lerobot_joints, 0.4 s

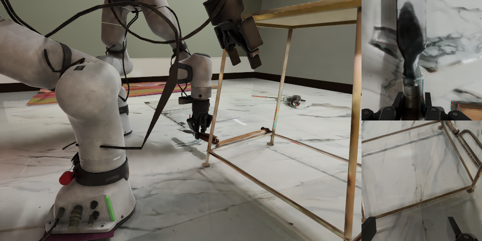R joints -4 -63 -7 -160 -1 125 -9, 352 -358 395, 47 2 -88, 0 -100 -3, 88. L joints -36 9 -1 -145 0 155 -149, 370 32 62, 0 0 -100, 92 38 0, 30. Camera 82 -837 431, 21 93 -31, 97 -22 0
{"right_j1.pos": -3.9, "right_j2.pos": -62.7, "right_j3.pos": -7.3, "right_j4.pos": -160.3, "right_j5.pos": -1.2, "right_j6.pos": 125.4, "right_j7.pos": -8.9, "right_grip.pos": 100, "left_j1.pos": -35.6, "left_j2.pos": 9.4, "left_j3.pos": -0.6, "left_j4.pos": -145.4, "left_j5.pos": -0.4, "left_j6.pos": 155.1, "left_j7.pos": -149.3, "left_grip.pos": 34}

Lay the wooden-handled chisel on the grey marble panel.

{"right_j1.pos": -3.9, "right_j2.pos": -62.7, "right_j3.pos": -7.3, "right_j4.pos": -160.3, "right_j5.pos": -1.2, "right_j6.pos": 125.4, "right_j7.pos": -8.9, "right_grip.pos": 100, "left_j1.pos": -28.0, "left_j2.pos": -8.4, "left_j3.pos": 5.5, "left_j4.pos": -154.0, "left_j5.pos": 0.9, "left_j6.pos": 145.6, "left_j7.pos": -136.6, "left_grip.pos": 0}
